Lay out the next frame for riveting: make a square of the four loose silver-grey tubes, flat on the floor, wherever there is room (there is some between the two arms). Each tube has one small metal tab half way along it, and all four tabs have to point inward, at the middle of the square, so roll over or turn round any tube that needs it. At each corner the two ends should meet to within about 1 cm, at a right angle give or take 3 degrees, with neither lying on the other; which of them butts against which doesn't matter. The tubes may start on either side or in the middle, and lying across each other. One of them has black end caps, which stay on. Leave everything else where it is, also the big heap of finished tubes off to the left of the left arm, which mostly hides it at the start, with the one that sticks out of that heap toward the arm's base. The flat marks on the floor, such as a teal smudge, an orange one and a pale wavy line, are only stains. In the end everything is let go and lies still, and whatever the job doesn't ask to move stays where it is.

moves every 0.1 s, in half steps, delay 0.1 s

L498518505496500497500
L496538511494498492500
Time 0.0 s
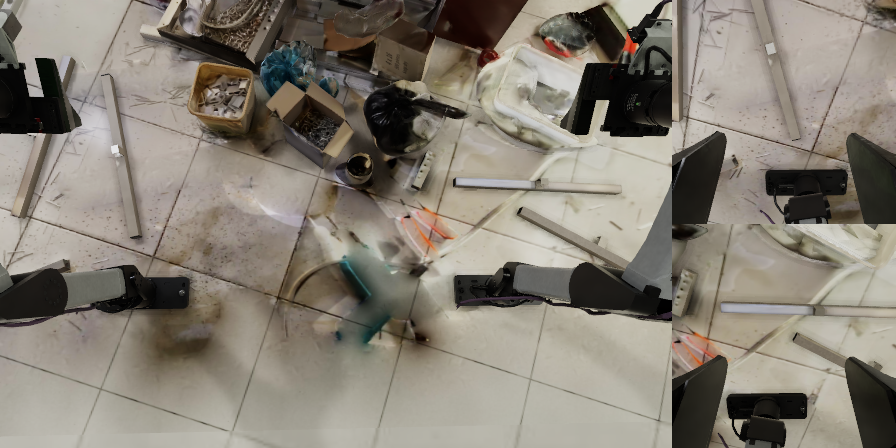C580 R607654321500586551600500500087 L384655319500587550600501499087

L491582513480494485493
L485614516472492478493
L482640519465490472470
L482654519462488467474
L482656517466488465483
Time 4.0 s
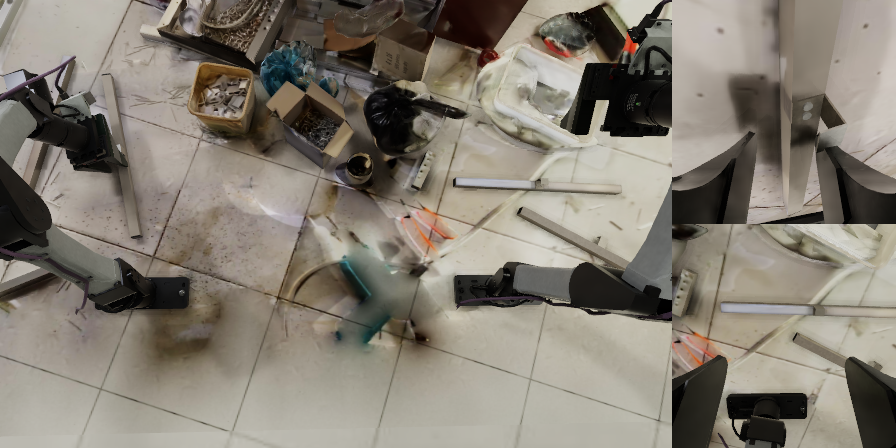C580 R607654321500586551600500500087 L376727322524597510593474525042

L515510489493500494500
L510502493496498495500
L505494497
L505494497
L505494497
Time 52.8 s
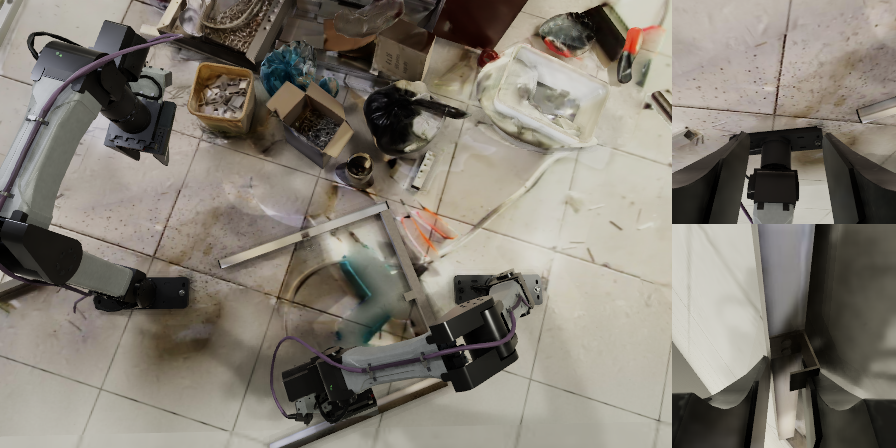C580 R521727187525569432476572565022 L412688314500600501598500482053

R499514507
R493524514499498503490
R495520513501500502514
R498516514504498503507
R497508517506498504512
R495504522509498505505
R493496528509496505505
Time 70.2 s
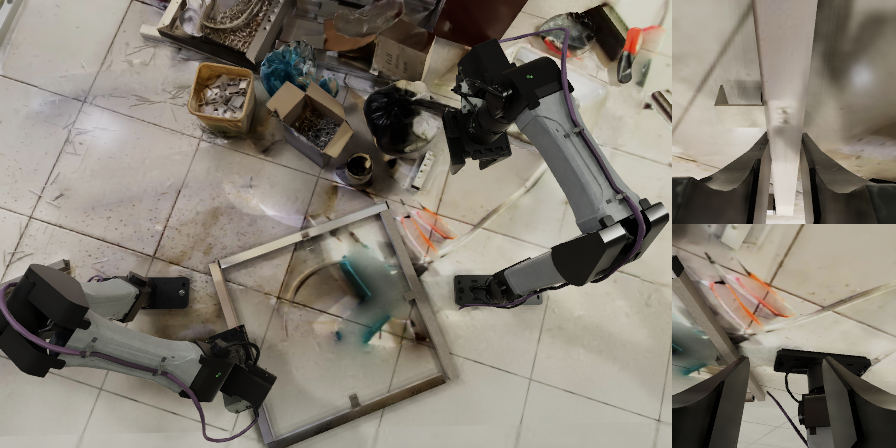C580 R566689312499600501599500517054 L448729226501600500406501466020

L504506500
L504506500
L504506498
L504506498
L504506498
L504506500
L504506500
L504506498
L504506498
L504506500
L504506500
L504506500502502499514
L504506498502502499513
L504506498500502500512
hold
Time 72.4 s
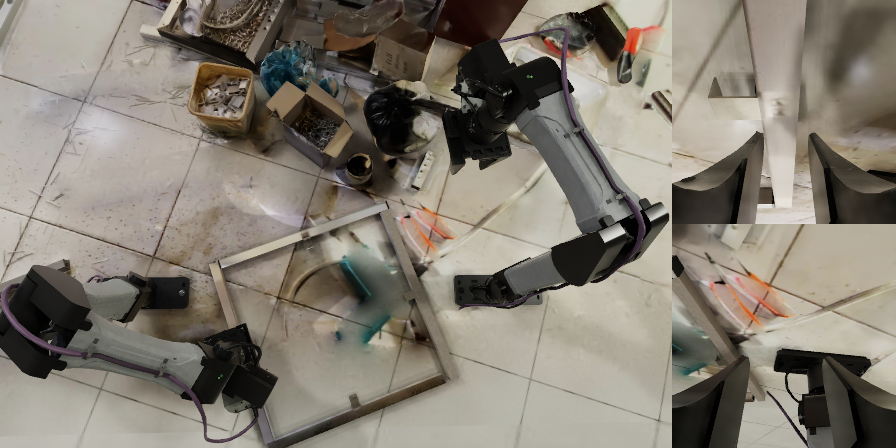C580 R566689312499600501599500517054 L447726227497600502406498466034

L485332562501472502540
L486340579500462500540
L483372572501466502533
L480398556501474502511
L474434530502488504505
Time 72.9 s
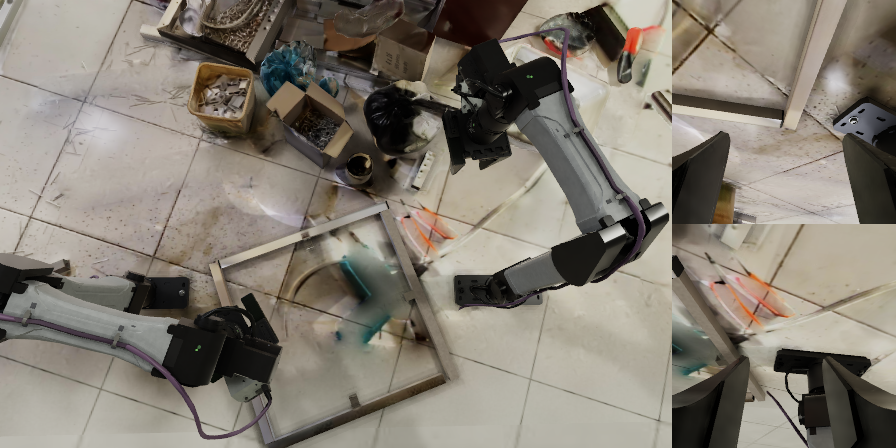C580 R566689312499600501599500517054 L451699238503600499415502447084

L472458515502496504500
L481488507
L495506503501498502500
L498506501
L496506502
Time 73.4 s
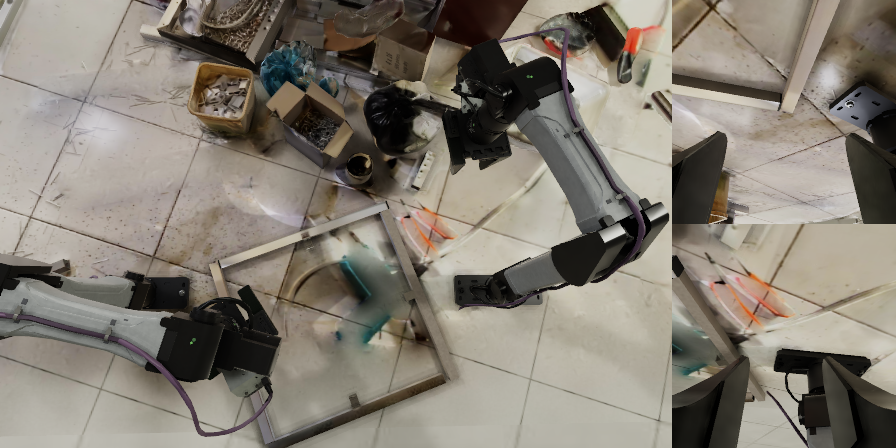C580 R566689312499600501599500517054 L450695240501600500417501445086

L498504501
L496502502
hold
L496502502
L496502502
L496502502
L496502502
L496502502
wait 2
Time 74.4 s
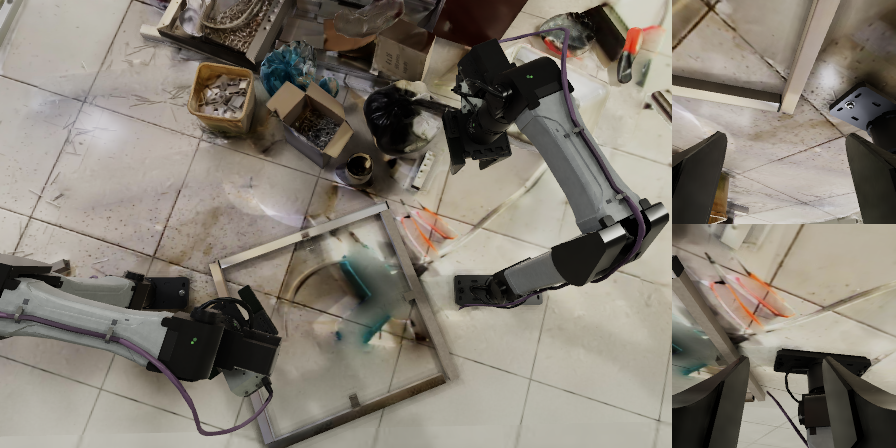C580 R566689312499600501599500517054 L450696240501600500417501445086

hold
hold
hold
hold
hold
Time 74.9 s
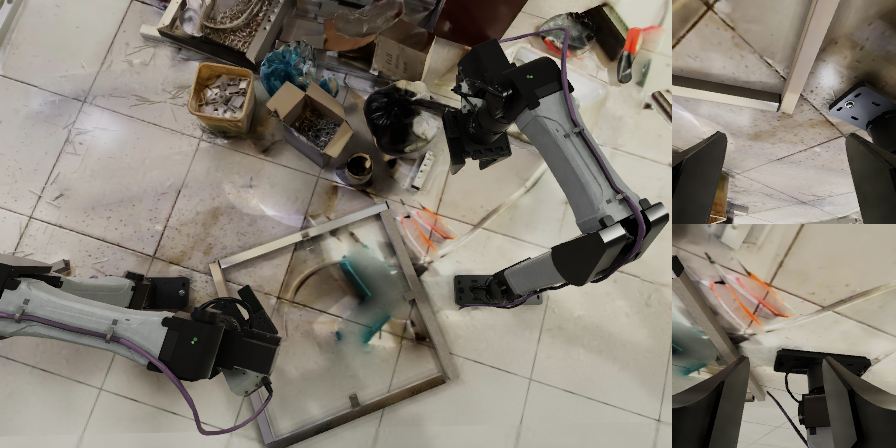C580 R566689312499600501599500517054 L450696240501600500417501445086

hold
hold
hold
hold
hold
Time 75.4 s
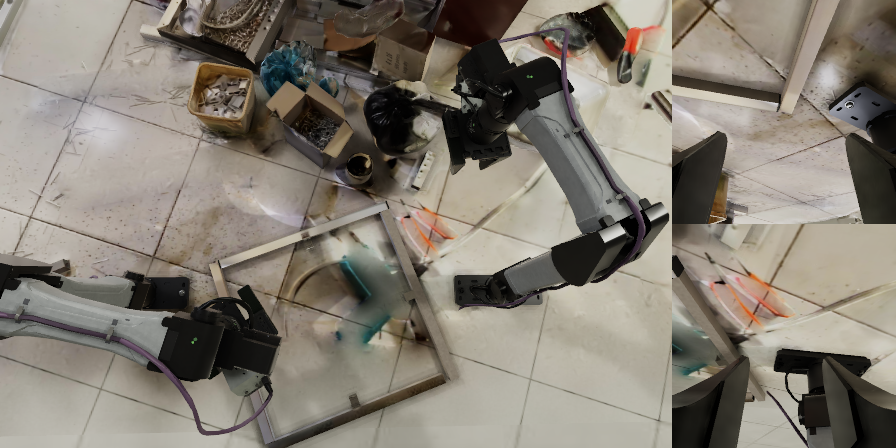C580 R566689312499600501599500517054 L450696240501600500417501445086

hold
hold
hold
hold
hold
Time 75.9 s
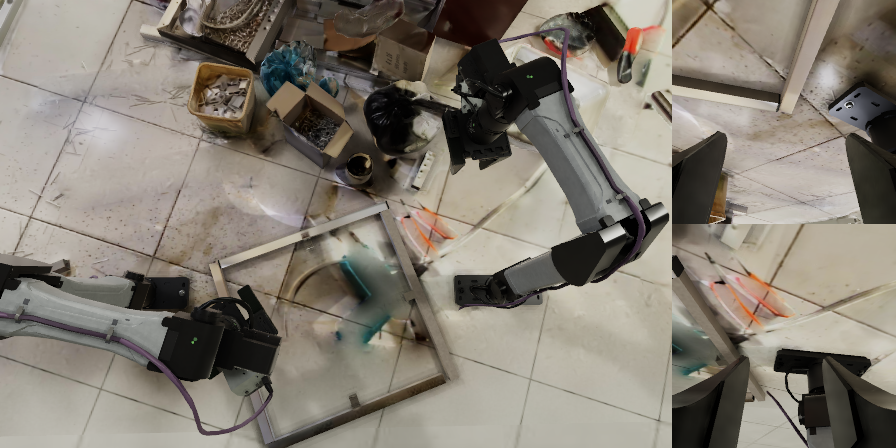C580 R566689312499600501599500517054 L450696240501600500417501444086

done
